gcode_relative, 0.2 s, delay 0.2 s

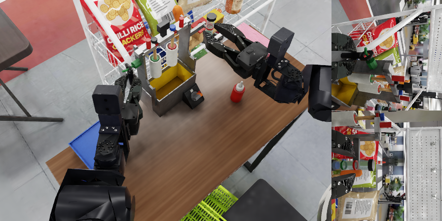R 530 -147 214, 100 2 0, 2 -100 1, 37. L 557 108 196, 69 -68 -27, -70 -71 0, 13. Camera 178 310 774, 38 -31 -87, -65 -76 -1

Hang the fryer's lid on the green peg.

T1 G91 G1 X0.0 Y0.0 Z0.0 A0.0 B0.0 C0.0 S38.1
T2 G91 G1 X0.5 Y0.0 Z0.5 A0.0 B0.0 C0.0 S26.4
